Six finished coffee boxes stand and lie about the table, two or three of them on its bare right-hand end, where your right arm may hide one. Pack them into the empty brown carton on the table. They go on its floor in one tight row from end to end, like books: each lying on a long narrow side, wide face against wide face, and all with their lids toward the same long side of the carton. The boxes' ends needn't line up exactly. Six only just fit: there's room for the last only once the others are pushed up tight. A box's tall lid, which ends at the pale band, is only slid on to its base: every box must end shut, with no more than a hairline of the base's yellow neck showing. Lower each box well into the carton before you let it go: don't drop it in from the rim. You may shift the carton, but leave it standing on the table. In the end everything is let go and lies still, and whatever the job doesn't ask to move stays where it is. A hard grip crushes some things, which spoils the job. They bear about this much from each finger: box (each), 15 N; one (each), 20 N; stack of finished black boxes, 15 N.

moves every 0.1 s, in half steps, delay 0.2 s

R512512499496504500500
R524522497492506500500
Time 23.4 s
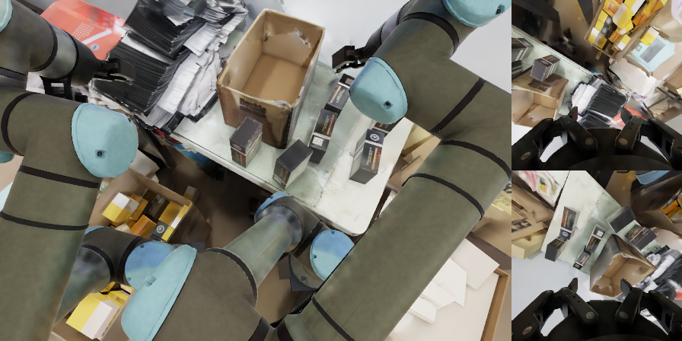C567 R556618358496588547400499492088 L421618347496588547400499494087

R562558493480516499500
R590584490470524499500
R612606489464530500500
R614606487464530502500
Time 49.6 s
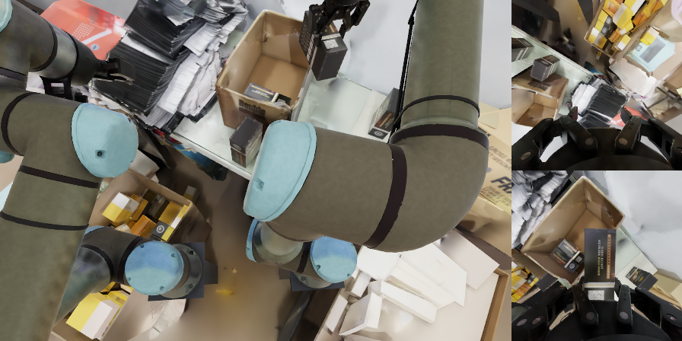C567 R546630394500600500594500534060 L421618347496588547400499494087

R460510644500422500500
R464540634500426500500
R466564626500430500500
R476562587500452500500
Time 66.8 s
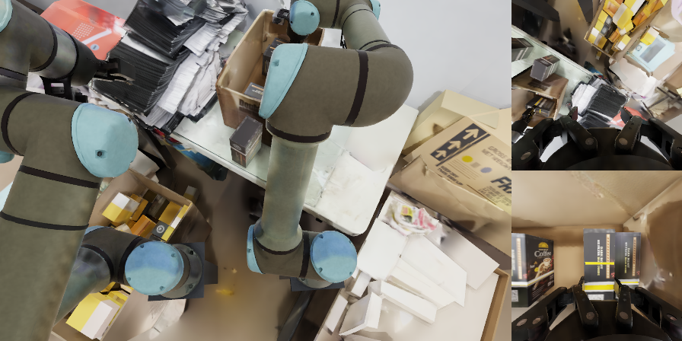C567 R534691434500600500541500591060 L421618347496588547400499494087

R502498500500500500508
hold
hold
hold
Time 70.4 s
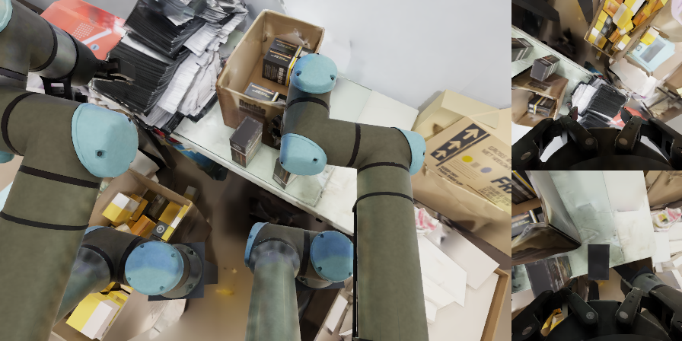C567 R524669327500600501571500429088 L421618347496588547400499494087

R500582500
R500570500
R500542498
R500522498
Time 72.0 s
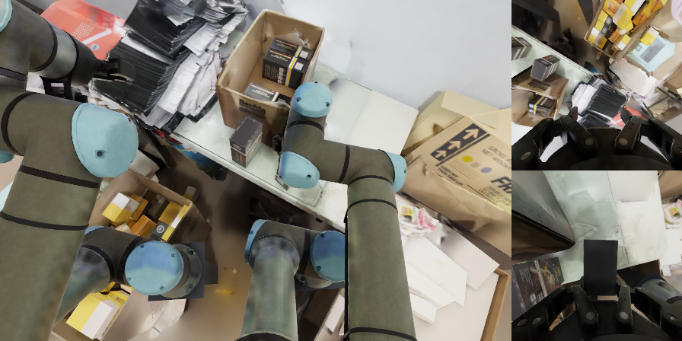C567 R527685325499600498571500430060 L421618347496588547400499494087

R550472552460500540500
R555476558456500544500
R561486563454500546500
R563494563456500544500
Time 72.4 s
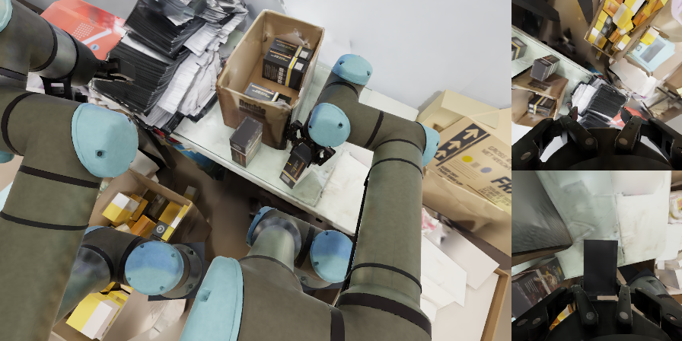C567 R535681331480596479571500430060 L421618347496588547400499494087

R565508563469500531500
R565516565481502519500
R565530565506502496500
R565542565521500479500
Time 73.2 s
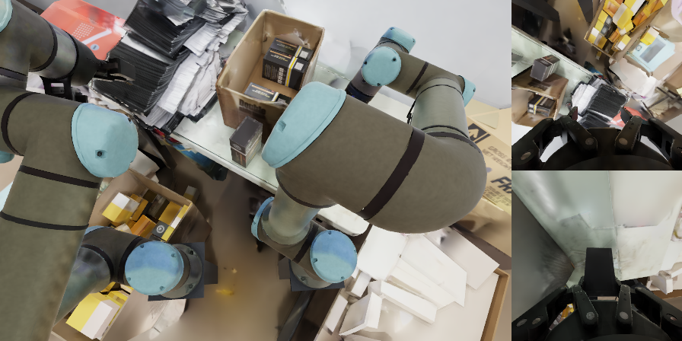C567 R559689355469590470571500429060 L421618347496588547400499494087

R533554533536500464500
R523544523529500471500
R511522512515498483500
R504512506508500492500
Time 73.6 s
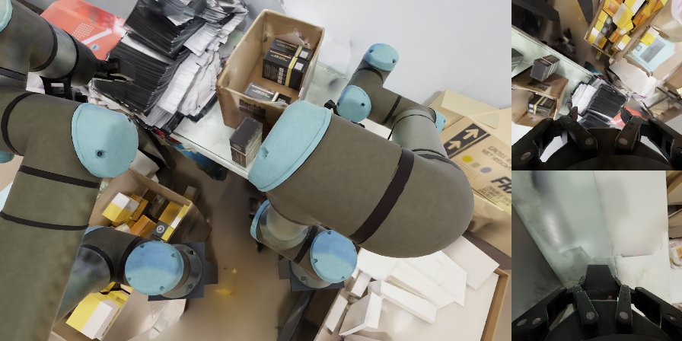C567 R566699362492599492571500429060 L421618347496588547400499494087

R500502502502500498528
R500502502502500498528
R498502500500500500528
R500500500500500500516
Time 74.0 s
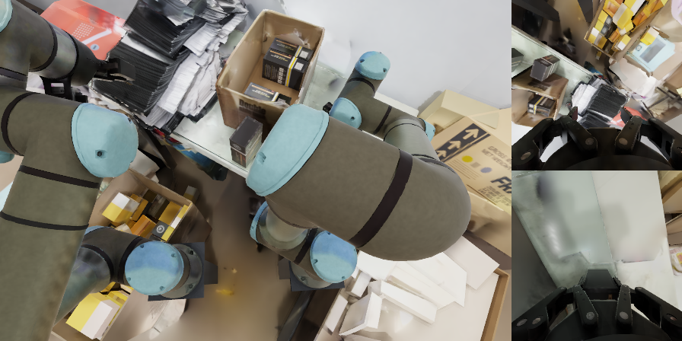C567 R568702364500600500571500429066 L421618347496588547400499494087

hold
hold
hold
R496492496
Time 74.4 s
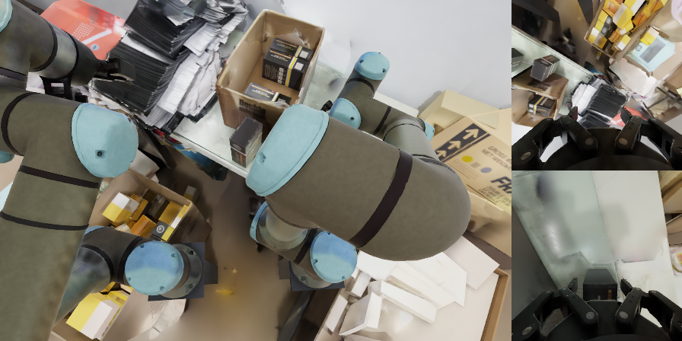C567 R568702364500600500571500429088 L421618347496588547400499494087

R490486490
R473478473
R458478458
R443484444
R439494441
R441500443
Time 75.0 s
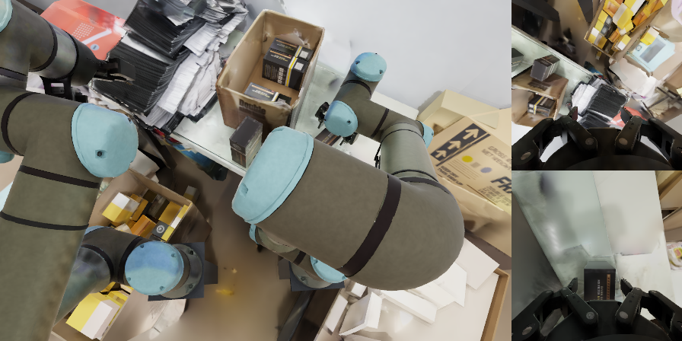C567 R563698359500600500571500429088 L421618347496588547400499494087

R446500446
R464500464
R477498477
R494500492500500500471
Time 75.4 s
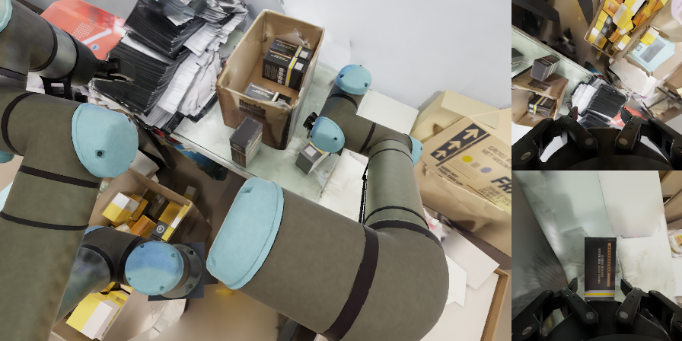C567 R552698349500600500571500429088 L421618347496588547400499494087

R496502496500500500471
R500502498500500500472
R500502498500500500487
hold
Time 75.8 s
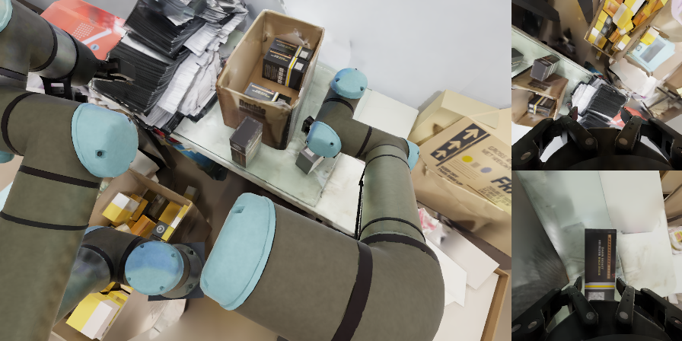C567 R551698347500600500571500429066 L421618347496588547400499494087

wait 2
R500488500
R500478500
R500432502
R500396500
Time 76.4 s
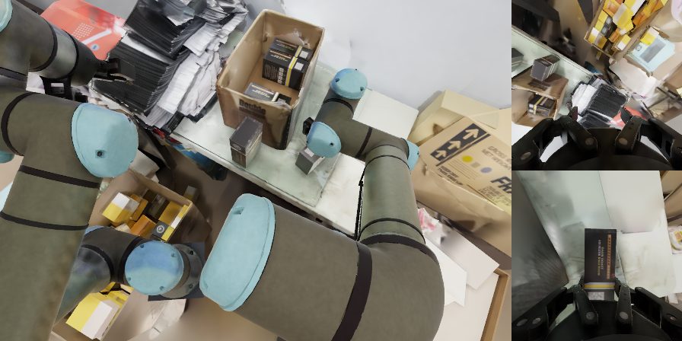C567 R551697347500600500571500429060 L421618347496588547400499494087

R500362502
R500358500
R498352508500496500500
R495352514500490500500
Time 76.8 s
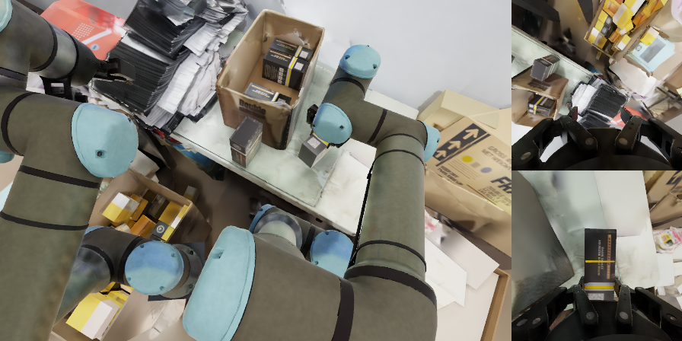C567 R551678347500600500571500429060 L421618347496588547400499494087

R486358543500468500500
R477366565500448500500
R470376587500430500500
R466380594500426500500
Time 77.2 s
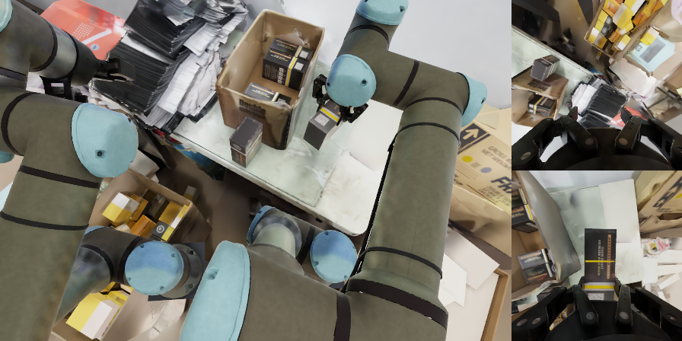C567 R549652351500600500579500438060 L421618347496588547400499494087

R463410604500418500500
R461436612500414500500
R461472614500410500500
R461488614500410500500
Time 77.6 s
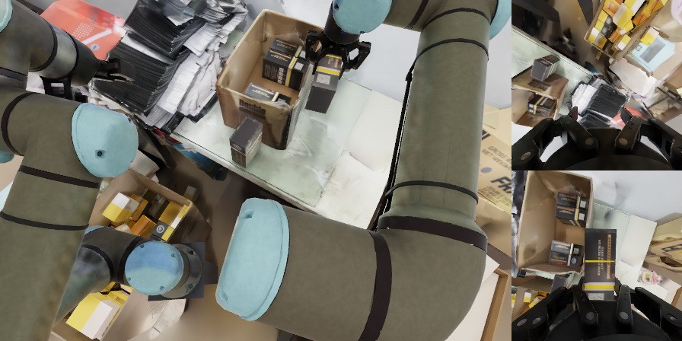C567 R543632369500600500598500482060 L421618347496588547400499494087

R459502612500410500500
R459500614500410500500
R461506614500410500500
R461512614500410500500
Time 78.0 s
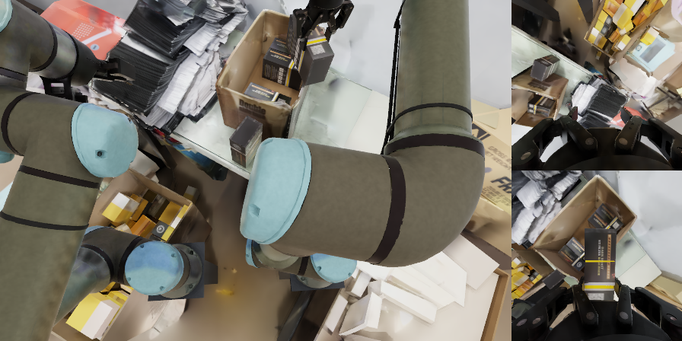C567 R536630390500600500592500539060 L421618347496588547400499494087

R463542606500416500500
R464564600500422500500
R475560569500446500500
R484538543500468500500
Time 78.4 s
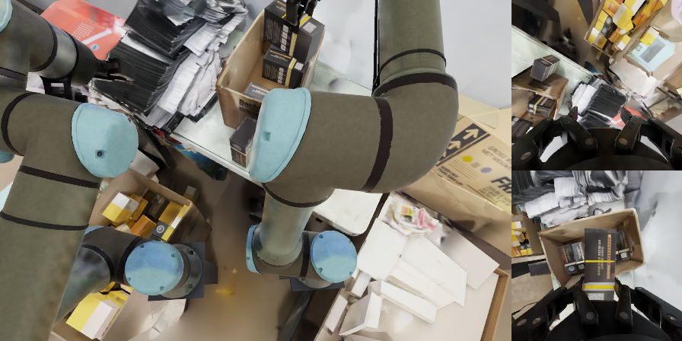C567 R529635410500600500558500582060 L421618347496588547400499494087

R493514514500490500500
R496506506
hold
hold
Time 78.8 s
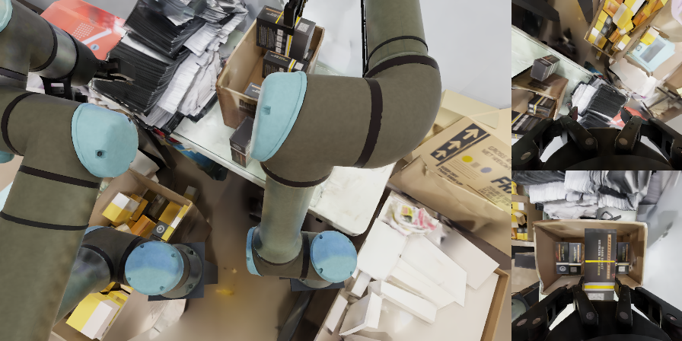C567 R527641417500600500541500591060 L421618347496588547400499494087

hold
R498512500
R498524500
R498560500
R498584500
R498608498
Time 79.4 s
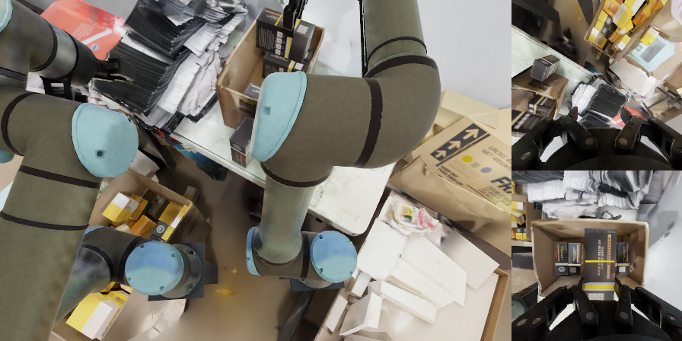C567 R527644418500600500541500591060 L421618347496588547400499494087

R500612498
R500614498
R500612500
R500610500
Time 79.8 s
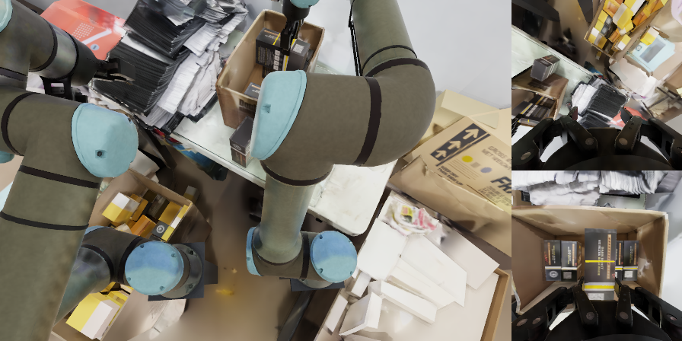C567 R527663418500600500541500591060 L421618347496588547400499494087

R500610500
R504594506
R507578514
R509546520
